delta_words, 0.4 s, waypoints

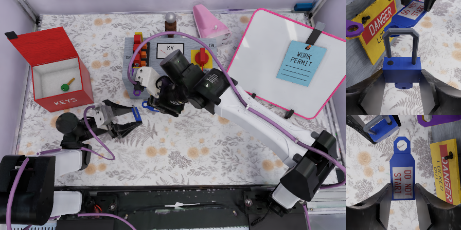R -28 708 260, -62 78 11, 18 1 98, 33. L -116 762 245, 93 2 37, 37 1 -93, 42. Camera 893, 0 95 31, 100 0 0

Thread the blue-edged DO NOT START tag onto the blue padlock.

R up 3 away 2 tipaway 1 close 11 L right 6 up 15 away 15 cw 2 tipright 1 close 11
